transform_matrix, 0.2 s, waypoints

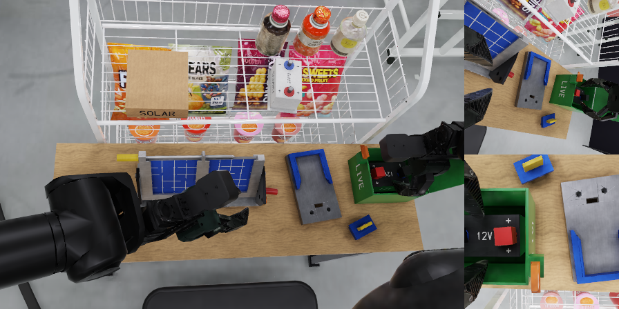R 379 -310 -12, -1 6 -100, 100 1 -1, 66. L 295 68 78, 27 -70 -67, -93 -36 1, 32. Camera 133 204 854, 31 -15 -94, -5 -99 14
right matrix: -0.013 1.000 -0.006 0.379 0.998 0.013 0.056 -0.310 0.056 -0.005 -0.998 -0.012; gripper: 0.066
left matrix: 0.249 -0.931 0.266 0.295 -0.619 -0.364 -0.696 0.068 0.745 0.008 -0.667 0.078; gripper: 0.032

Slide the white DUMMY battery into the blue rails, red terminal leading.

right matrix: -0.029 1.000 0.004 0.382 0.998 0.029 0.056 -0.307 0.056 0.006 -0.998 0.025; gripper: 0.063
left matrix: 0.248 -0.932 0.266 0.295 -0.620 -0.364 -0.695 0.068 0.745 0.007 -0.668 0.078
